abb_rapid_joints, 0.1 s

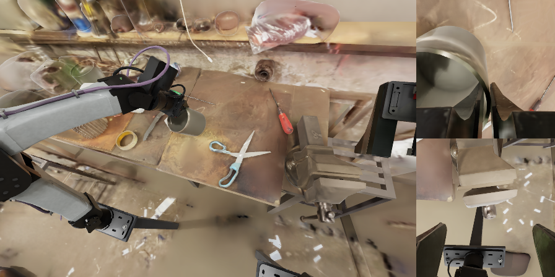R joints -11 85 109 -86 -6 -11, 277 -352 301, 48 2 -88, 2 -100 -1, 87. L joints -27 102 82 -36 -22 -91, 427 130 138, 62 10 -78, 75 -36 55, 6. Camera 89 -127 590, 44 25 -86, 28 -95 -14
T_ROB_R: MoveAbsJ [-11.4,85.2,109.2,-86.1,-6.3,-10.6], vmax, fine, tool0;
T_ROB_R: g_MoveTo 87.0;
T_ROB_L: MoveAbsJ [-26.6,102.4,81.7,-35.9,-21.7,-90.5], vmax, fine, tool0;
T_ROB_L: g_MoveTo 6.4;

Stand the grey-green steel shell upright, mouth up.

T_ROB_L: MoveAbsJ [-28.7,107.1,92.8,-51.2,-23.1,-87.2], vmax, fine, tool0;
T_ROB_L: g_MoveTo 0.0;
